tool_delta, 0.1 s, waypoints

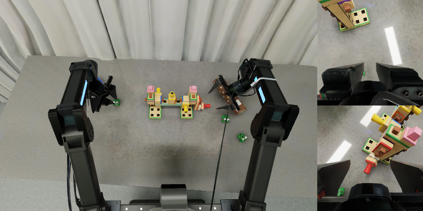R 234 778 396, -66 74 -10, -42 -26 87, 76. L -221 787 402, 35 94 -2, -28 8 -96, 25. Camera 936, -2 90 43, 100 2 0

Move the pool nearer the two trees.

R477496498513483482501 L462500493502484514501
